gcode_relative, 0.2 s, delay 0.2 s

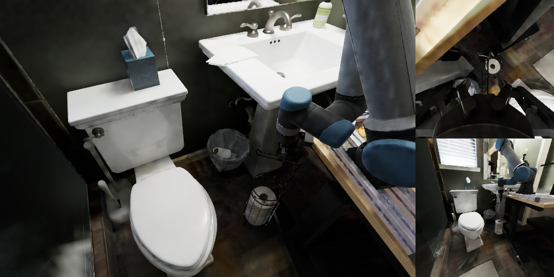R 199 -188 670, -19 -14 -97, 46 86 -21, 70. Camera 565 273 1275, -11 -68 -72, -99 16 0

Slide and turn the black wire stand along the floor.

G91 G1 X0.0 Y0.0 Z0.0 A0.0 B0.0 C0.0 S70.3
